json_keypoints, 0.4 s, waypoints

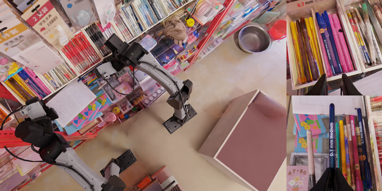R 388 -11 46, 23 66 -72, 95 1 31, 7. L 424 287 96, 93 -10 -37, -17 -97 -17, 18. Camera 62 7 802, 18 -13 -98, -59 -81 0
{"right": {"points": [359.8, -90.2, 131.8, 375.0, -11.4, 41.6, 400.3, -11.2, 49.9]}, "left": {"points": [313.2, 298.4, 139.9, 421.0, 268.2, 92.7, 427.4, 305.4, 99.1]}}

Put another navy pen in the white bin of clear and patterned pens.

{"right": {"points": [318.2, -136.1, 137.0, 376.2, -55.0, 69.5, 392.9, -63.6, 76.5]}, "left": {"points": [313.3, 298.4, 140.1, 421.1, 268.9, 92.9, 427.3, 304.8, 99.0]}}
